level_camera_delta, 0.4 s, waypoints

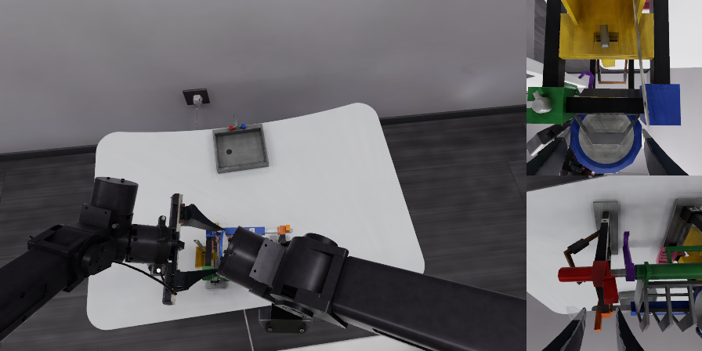R 35 577 94, 0 94 35, -100 0 0, 28. L -76 572 94, 86 51 1, -2 0 100, 63. Camera 743, 0 93 37, 100 0 0

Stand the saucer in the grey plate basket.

R499504497499499500501 L500501501501499501515
